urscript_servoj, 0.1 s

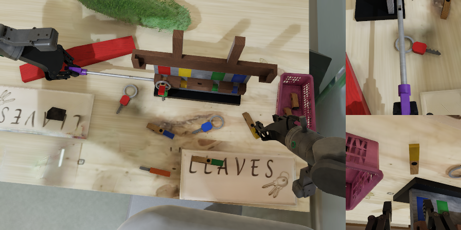R joints 94 58 -128 -128 -74 -16 41, 359 -142 92, 46 24 -85, -51 86 -3, 39. L joints -67 68 91 -62 -45 -18 -75, 410 353 92, 4 -71 -71, -100 -6 0, 10. Camera 130 53 841, 27 5 -96, 17 -99 0
servoj([1.6331, 1.0124, -2.2284, -2.2382, -1.2996, -0.2838, 0.7099]) # right
rq_move(119) # right
servoj([-1.1620, 1.1858, 1.5919, -1.0771, -0.7855, -0.3227, -1.3118]) # left
rq_move(220) # left

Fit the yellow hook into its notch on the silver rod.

servoj([1.5654, 1.0345, -2.2275, -2.2278, -1.3816, -0.2551, 0.6665]) # right
rq_move(114) # right
rq_move(255) # left
